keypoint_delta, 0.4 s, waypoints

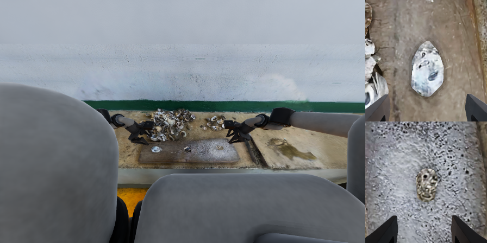R 263 480 329, -42 91 1, 3 0 100, 41. L -191 482 326, 49 87 -7, -12 -1 -99, 56. Base. Camera 612, 0 72 70, 100 0 0

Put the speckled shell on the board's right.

R498498500500498495500499504 L500500500499500495501500504
